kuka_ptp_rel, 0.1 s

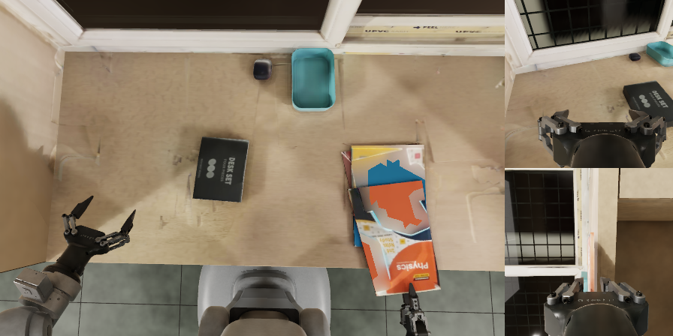R joints -123 70 36 68 100 -13 -77, 95 -380 13, 100 8 -1, -1 0 -100, 28. L joints 129 -71 -74 -136 -27 30 31, 300 341 187, 78 -22 -59, -28 -96 -2, 102. Camera 293 4 905, 12 4 -99, 2 -100 -4

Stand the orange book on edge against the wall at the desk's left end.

R: PTP_REL {A1 0.36, A2 0.01, A3 -0.05, A4 -0.12, A5 -0.05, A6 0.00, A7 -0.07}
R: GRIP(20.1)
